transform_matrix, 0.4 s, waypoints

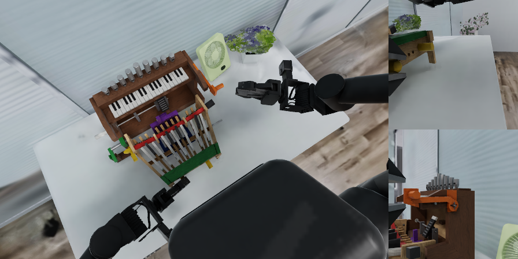R 377 -288 215, 64 77 0, 0 0 -100, 28. L 225 34 72, 15 -91 -38, -4 38 -92, 18. Camera 163 28 848, 26 -16 -95, -52 -85 0
right matrix: 0.766 0.002 0.643 0.377 -0.643 0.001 0.766 -0.288 0.001 -1.000 0.002 0.215; gripper: 0.028
left matrix: -0.988 -0.044 0.151 0.225 -0.156 0.380 -0.912 0.034 -0.017 -0.924 -0.382 0.072; gripper: 0.018

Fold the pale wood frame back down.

right matrix: 0.765 0.005 0.644 0.377 -0.644 -0.001 0.765 -0.287 0.004 -1.000 0.003 0.215; gripper: 0.027
left matrix: -0.985 -0.011 0.171 0.225 -0.163 0.371 -0.914 0.033 -0.053 -0.929 -0.367 0.066; gripper: 0.000
